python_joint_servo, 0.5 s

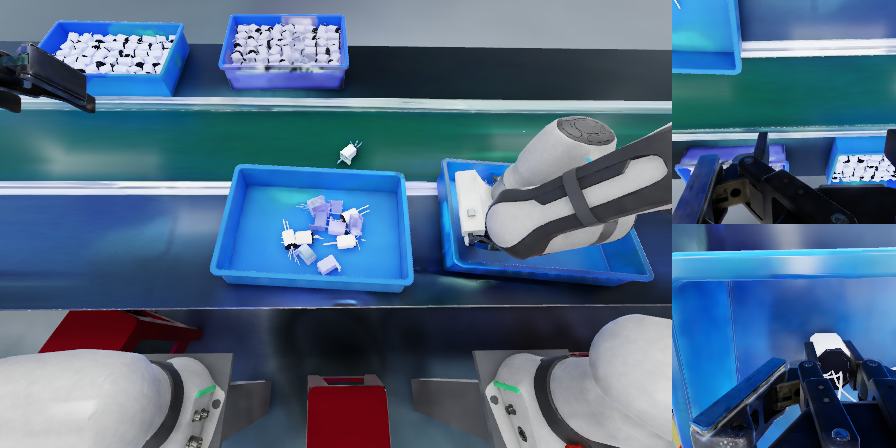R joints -26 -1 34 -169 -2 168 104, 322 -292 30, 0 0 -100, 100 -8 0, 25. L joints 5 -62 6 -160 2 125 8, 344 399 387, 44 2 -90, -1 100 2, 88. Camera 35 52 655, 46 -2 -89, -1 -100 2
right.servo_j([-0.448, -0.012, 0.587, -2.945, -0.026, 2.928, 1.823])
right.gripper.move(0.025)
left.servo_j([0.090, -1.081, 0.098, -2.796, 0.042, 2.181, 0.135])
left.gripper.move(0.088)

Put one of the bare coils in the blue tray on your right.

right.servo_j([-0.442, -0.020, 0.588, -2.949, 0.004, 2.930, 1.797])
right.gripper.move(0.039)
